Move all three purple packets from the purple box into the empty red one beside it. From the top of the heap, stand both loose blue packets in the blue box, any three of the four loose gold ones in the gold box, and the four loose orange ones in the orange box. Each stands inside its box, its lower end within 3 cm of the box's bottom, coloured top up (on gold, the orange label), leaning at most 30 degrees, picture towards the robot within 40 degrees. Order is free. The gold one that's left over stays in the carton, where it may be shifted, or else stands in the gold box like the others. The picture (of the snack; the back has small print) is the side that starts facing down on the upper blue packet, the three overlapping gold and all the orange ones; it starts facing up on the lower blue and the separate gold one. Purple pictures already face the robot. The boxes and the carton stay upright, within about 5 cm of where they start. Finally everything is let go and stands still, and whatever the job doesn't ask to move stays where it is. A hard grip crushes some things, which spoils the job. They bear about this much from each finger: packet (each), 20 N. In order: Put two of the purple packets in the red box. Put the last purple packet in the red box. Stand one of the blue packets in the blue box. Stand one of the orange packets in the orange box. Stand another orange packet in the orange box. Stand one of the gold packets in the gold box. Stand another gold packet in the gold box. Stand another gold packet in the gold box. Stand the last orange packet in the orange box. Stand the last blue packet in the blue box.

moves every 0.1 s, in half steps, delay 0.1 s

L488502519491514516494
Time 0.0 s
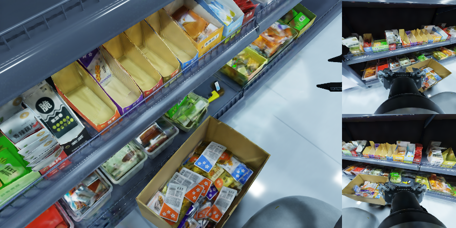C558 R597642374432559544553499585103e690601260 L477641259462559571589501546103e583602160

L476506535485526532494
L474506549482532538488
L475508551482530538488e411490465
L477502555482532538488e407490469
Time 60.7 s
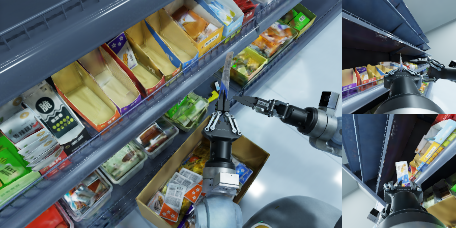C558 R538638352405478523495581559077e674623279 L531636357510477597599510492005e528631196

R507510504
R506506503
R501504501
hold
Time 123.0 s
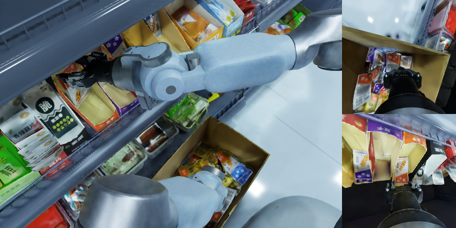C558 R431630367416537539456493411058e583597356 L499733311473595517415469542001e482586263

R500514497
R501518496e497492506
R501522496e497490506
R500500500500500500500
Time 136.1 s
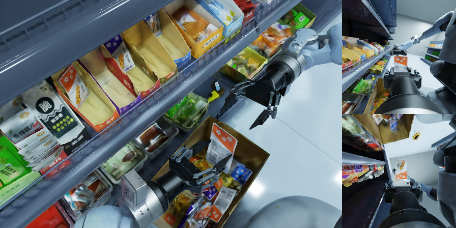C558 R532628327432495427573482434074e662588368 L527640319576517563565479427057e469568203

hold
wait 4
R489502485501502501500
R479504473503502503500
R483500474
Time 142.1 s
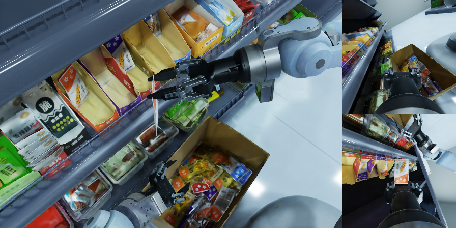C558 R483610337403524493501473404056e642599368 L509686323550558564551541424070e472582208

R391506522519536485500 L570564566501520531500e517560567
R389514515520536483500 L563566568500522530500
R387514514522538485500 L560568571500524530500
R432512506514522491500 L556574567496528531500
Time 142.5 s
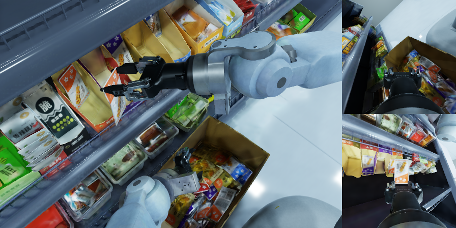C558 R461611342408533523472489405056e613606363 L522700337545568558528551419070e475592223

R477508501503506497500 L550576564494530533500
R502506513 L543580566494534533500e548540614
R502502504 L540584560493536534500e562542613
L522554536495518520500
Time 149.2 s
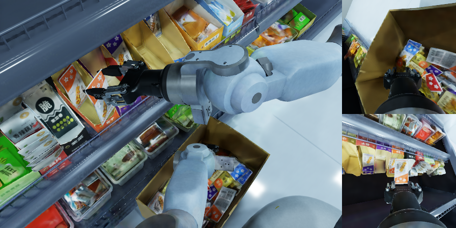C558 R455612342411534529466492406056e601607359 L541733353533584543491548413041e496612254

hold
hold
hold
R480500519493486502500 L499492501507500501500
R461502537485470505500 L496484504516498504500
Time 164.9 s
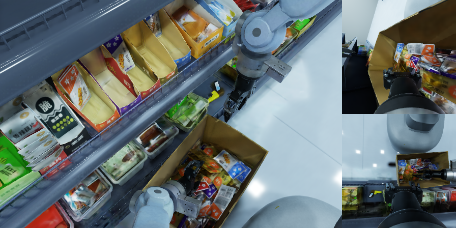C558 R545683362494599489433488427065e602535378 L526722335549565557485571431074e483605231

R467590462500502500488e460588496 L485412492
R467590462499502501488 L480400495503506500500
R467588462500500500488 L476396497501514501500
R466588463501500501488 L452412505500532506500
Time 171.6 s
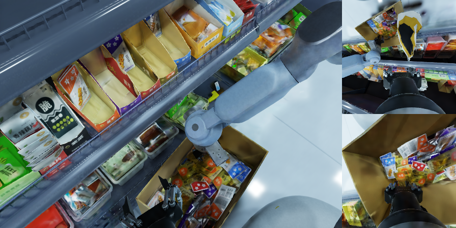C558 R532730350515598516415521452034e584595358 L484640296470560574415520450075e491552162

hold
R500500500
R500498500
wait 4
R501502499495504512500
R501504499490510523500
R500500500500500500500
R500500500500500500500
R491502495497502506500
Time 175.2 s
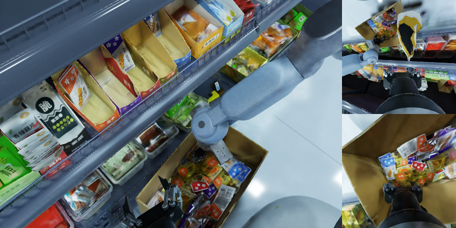C558 R532732350510599513413515453081e587595360 L484640296470560574415520450075e491552162

R501512501e514522494
R503508497
R500500500
R500500500
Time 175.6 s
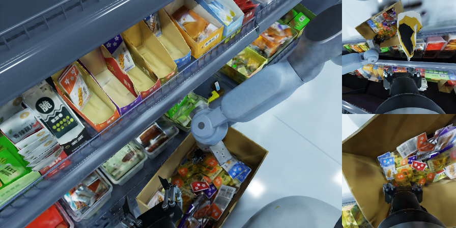C558 R532733350510599513413515453081e588597359 L484640296470560574415520450075e491552162

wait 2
R500500500500500500494
R500500500500500500494
R501500501500500500488
R503502500500500500488
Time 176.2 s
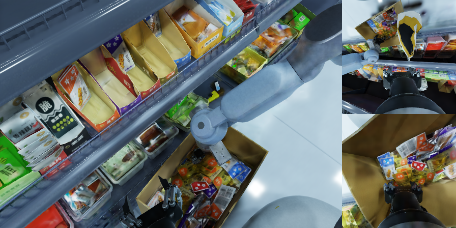C558 R531733350510599513413515453076e588597359 L484640296470560574415520450075e491552162

R504502501500500500488
R506502503501500499488
R507502504501500499488
R507502504501500499488
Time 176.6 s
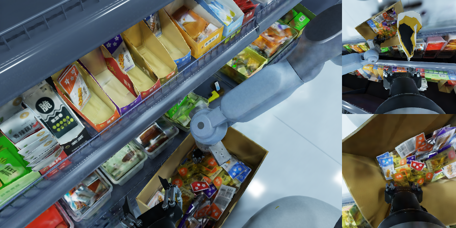C558 R531733350509599513413514453065e588597359 L484640296470560574415520450075e491552162

R509502502501500499494
R509502502500500497494
R509502502500500497494
R507502504501500499504
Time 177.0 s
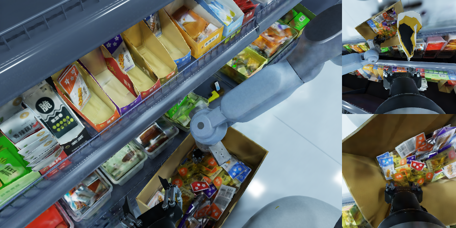C558 R531733350509599513413514453064e588597359 L484640296470560574415520450075e491552162

R506502503
R507502501
R507502501
R507502501
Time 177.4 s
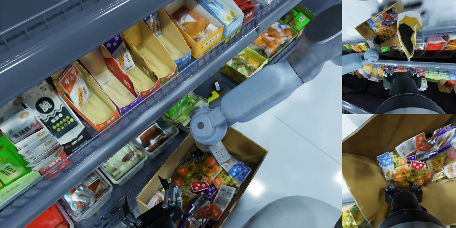C558 R531733350509599513413514453064e588597359 L484640296470560574415520450075e491552162

R507502501
R507502501
R506490503
R506480503
R503472500
R491468498
R489466498e516494515
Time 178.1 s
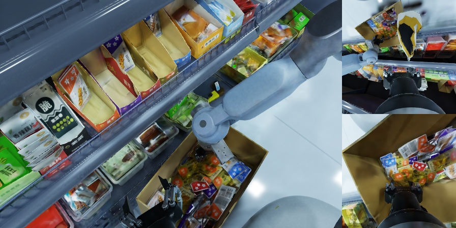C558 R533730350511598514413516453064e589596361 L484640296470560574415520450075e491552162

R490466499e518496513
R491480495
R493492493
R490494499
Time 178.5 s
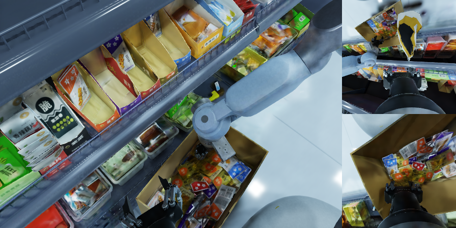C558 R533725350511598514413516453064e591595363 L484640296470560574415520450075e491552162

R490494499
R490494499
R493496499
R496498499
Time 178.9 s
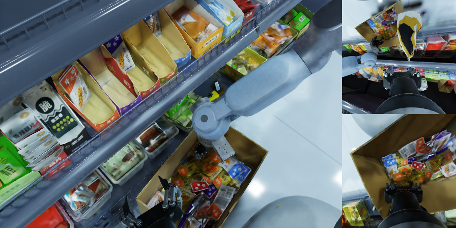C558 R532725350510599514413516453064e592594364 L484640296470560574415520450075e489552164

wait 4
R499464499 L508516542496500513500
R499428499 L515532584493500523500
R494404486485500505500 L535544607488506525500
R494402471468500509500 L529546602487504523500
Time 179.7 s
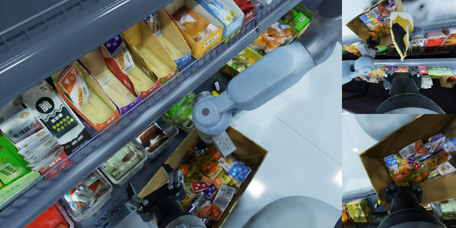C558 R532716349510599512413514453064e594590367 L485643307463558572414509449075e475553184

R502400474455506511500e586468546 L528542606490504523500e456560688
R506398476450510511500e592478538 L528540606490506523500e484568664
R512396487451518507500 L533538603492516520500
R518394492451522504500 L539530603494524519500
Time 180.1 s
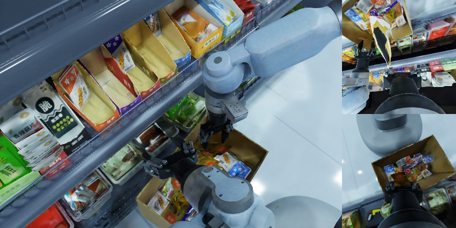C558 R533695344504598479410494457064e609583376 L491651328457557570412491453075e465562220

R517390508453526501500 L538504553503534508500
R521396519456530498500 L543480512514544497500
R511398521459534498500 L529466456519542491500
R510402525462536495500 L532454438523540486500e514464339
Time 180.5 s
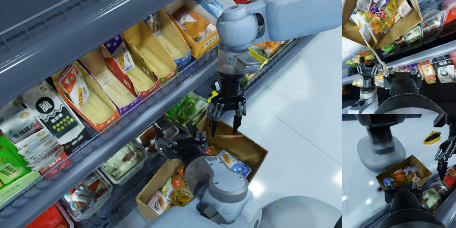C558 R537673343496584447404483480064e623577380 L501649337476551583403490478075e466561222

R498406520463536493500 L532450426526538489500e529474337
R489410515463538493500 L534442430531536493500
R472416504462540495500 L538446443531534501500
R460420499462540495500 L541448458532534510500
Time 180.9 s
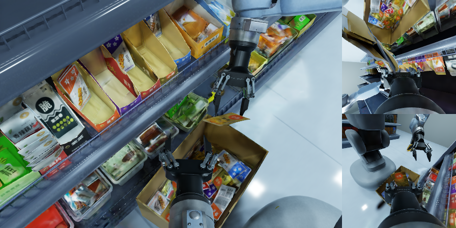C558 R535652345482567428402486511064e631575381 L510637325505532595400497506075e470556194

R442430480462536495500 L545458487529532521500
R428436469462536495500 L543466509527526530500e500522503
R454466477479520497500 L549474539522524536500e489530530
R490494491493504499500 L547482556517520540500
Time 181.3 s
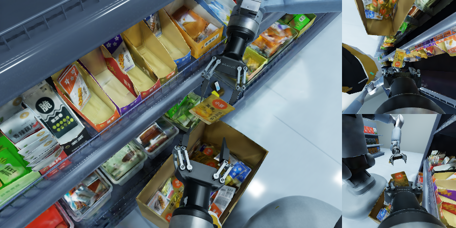C558 R523638341464548420408495538064e633576380 L520628323523514596406477526075e472557190

L527488541511510526500
Re499492501 L508498515505502507500
Re500492503 L499506499
R501504501
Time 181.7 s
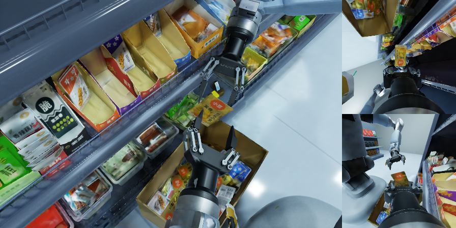C558 R522637340464546419408496539064e632576380 L525626329528512595413462530075e470559196

hold
hold
hold
hold
hold
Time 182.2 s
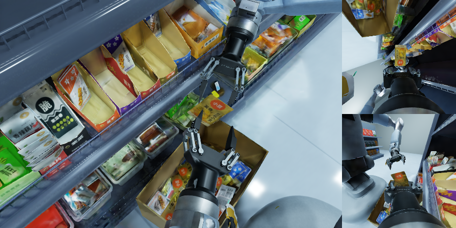C558 R522638340464546419408496539064e632576380 L524626329528512595413462530075e470560196

hold
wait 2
L505504518496500502500
L510506534492500503500
L510498528494500503500
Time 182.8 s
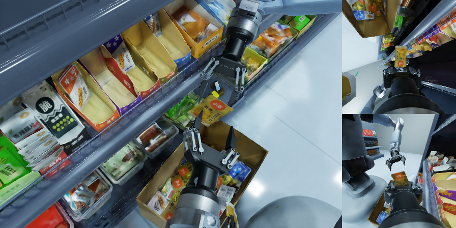C558 R522638340464546419408496539064e632576380 L525628331527514595413462530075e469560198

L511496524
L511500524497500500500
L510502525
L502500515499500501500
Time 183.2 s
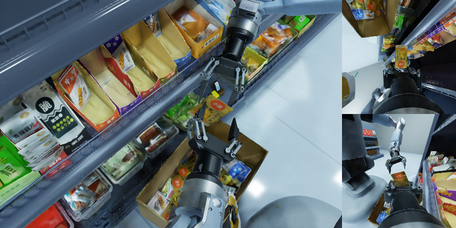C558 R522638340464546419408496539064e632576380 L527628336527517595413462532075e468560203

L501500514
L502500513
L503500514
L499502513
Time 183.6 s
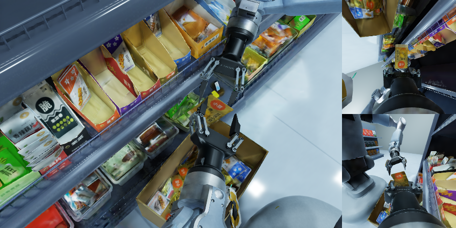C558 R522638340464546419408496539064e632576380 L528628339527517595413462532075e467561206

L499502513
L501502514
L500502508
hold
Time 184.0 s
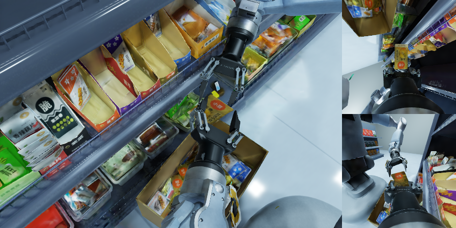C558 R522638340464546419408496539064e632576380 L528628341527517595413462532075e467562209

hold
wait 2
L499500501499500501494
L500500500499500501494
L501498499500500500488
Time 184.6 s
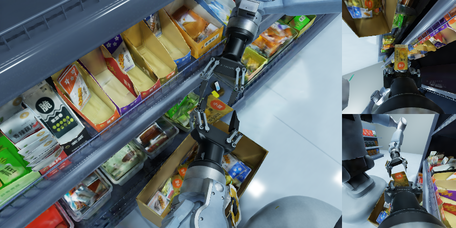C558 R522638340464546419408496539064e632576380 L528629341527518595413462532072e466562209

L503498500500500500488
L500498500500500500488
L500498500500500500489
L500498500500502500493
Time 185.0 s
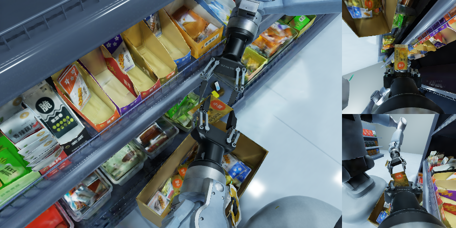C558 R522638340464546419408496539064e632576380 L528629341527518595413462532059e466562209

L503498500500502500495
L503500500500500500495
L503500500500500500495
L501500501500500500505
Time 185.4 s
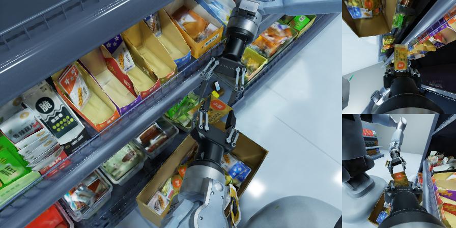C558 R522638340464546419408496539064e632576380 L528628341527518595413462532057e466561209

L500500500
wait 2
R500500500500500500514
R500500500500500500507
R500500500500500500505
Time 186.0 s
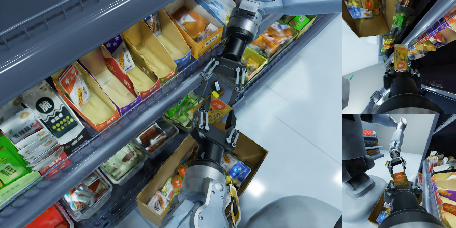C558 R522638340464546419408496539069e632576380 L528628341527518595413462532057e466561209

hold
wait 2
R506492514
R514484529
R516478542
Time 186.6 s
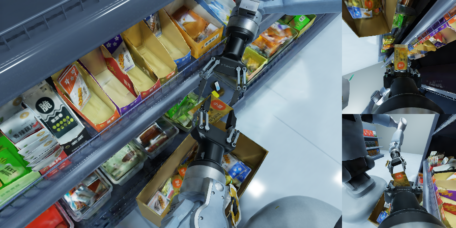C558 R523637341464546419408497538071e633576380 L528628341527518595413462532057e466561209

R518476546
R526492531510498507500
R536510520517494510500
R536548481528486514500e533482500 L472480531497480492500
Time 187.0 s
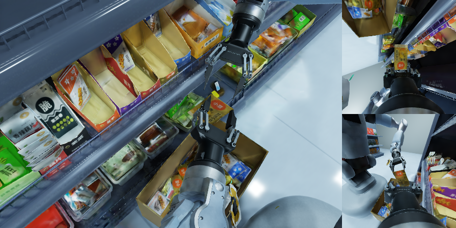C558 R528635349464549421408492538071e636573381 L528628341527518595413462532057e466561209

R529580453536480517500e525492499 L442460561492460482500
R524598446537474512500 L447432570494460473500
R515600460537474510500 L455420567497466468500
R502608477537472507500 L454422572498466463500e499512531
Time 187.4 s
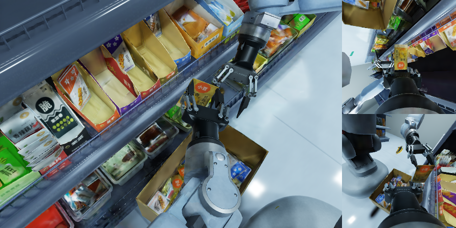C558 R532651344468565431405475520071e639573380 L517621352505522597403478510057e466562214

R496608483537468504500 L457428577498468463500e499518543
R489610498536468503500e444546490 L454454586494466468500
R486610506534470501500e444552484 L445474596490462475500
R484610512534470501500 L441496600489460485500
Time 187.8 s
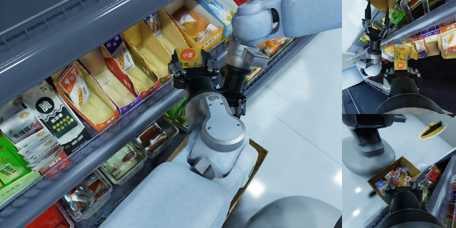C558 R531674343479582446405470491071e629578379 L507611367487528595401503485057e466564225

R482608514534466501500 L438506601488458492500
R489610515533466500500 L460506561491474498500e519528574
R494614513531466501500 L487496523497492500500e508520521
R502616510533464500500e453550468 L490504499
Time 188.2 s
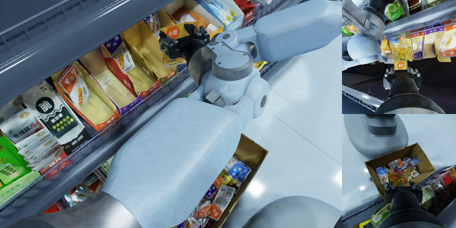C558 R526696346488593465412474461071e616586376 L499611383469535588407507465057e469568245

R506616503533464500500e459552465 L494502500
R515612487533468503500 L494502500
R527610482536468505500 L496502499
R524568479520480502500
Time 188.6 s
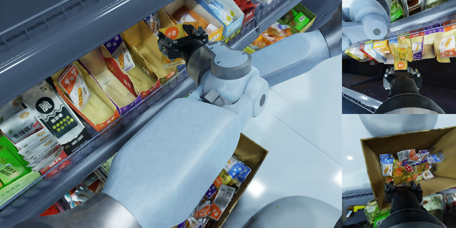C558 R527718348492599488425486435071e608595370 L499611383468535588407507464057e469569245

R513524480503494500500
hold
R502498504
R502500504
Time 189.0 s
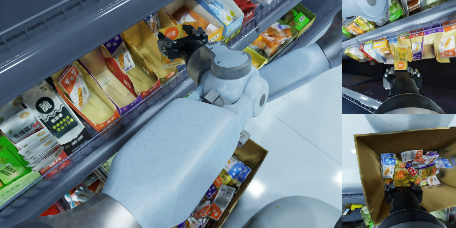C558 R529724345492599492429489430071e607598367 L498611383468536588407507464057e469569245

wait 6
R501504499509494490494
R501508496517488481494
R494504486513490485488
R497508494508494491488
